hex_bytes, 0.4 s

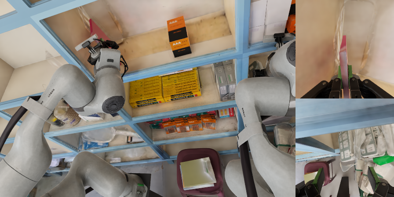R 215 722 484, 4 88 48, 99 3 -13, 87. L -377 505 648, -30 8 95, 94 -13 30, 12. Camera 1006, -28 79 54, 94 33 0

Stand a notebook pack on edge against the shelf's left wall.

80080080080080080000678E7F28387F08707FCFFF
